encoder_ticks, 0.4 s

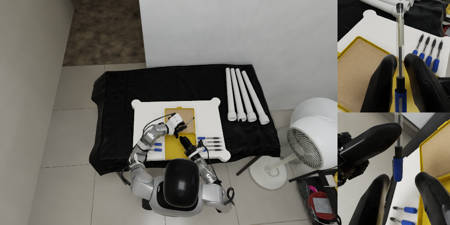R joints 2 -29 28 -33 79 6 -12, 278 -18 164, 81 58 -1, 32 -46 -82, 28. L joints -47 23 -10 -19 -34 78 -24, 336 -16 199, 47 -74 -48, -83 -56 6, 7. Camera -119 39 1155, 48 3 -88, 10 -100 2
2074,1716,2368,1669,2941,2120,1908,28,1517,2307,1929,1830,1666,2934,1771,7

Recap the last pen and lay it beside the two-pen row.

1987,1773,2388,1736,2938,2127,1873,29,1517,2307,1928,1830,1666,2933,1771,0
